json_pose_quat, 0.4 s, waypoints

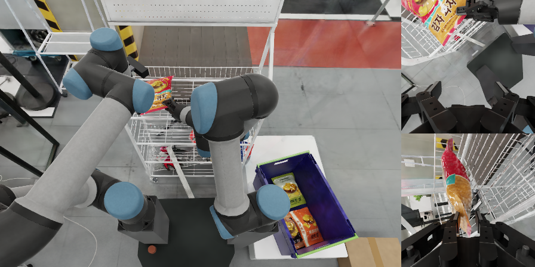R 452 149 120, 62 63 -47, -34 -32 -88, 27. L 321 251 303, -2 0 -100, -66 -75 1, 85. Camera -198 6 1024, 49 -1 -87, 1 -100 2
{"right": {"position": [0.452, 0.149, 0.120], "rotation": [0.478, -0.791, 0.331, -0.190], "gripper": 0.027}, "left": {"position": [0.321, 0.251, 0.303], "rotation": [0.005, 0.936, -0.352, -0.008], "gripper": 0.085}}

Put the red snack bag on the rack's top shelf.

{"right": {"position": [0.458, 0.153, 0.108], "rotation": [0.495, -0.780, 0.327, -0.197]}}
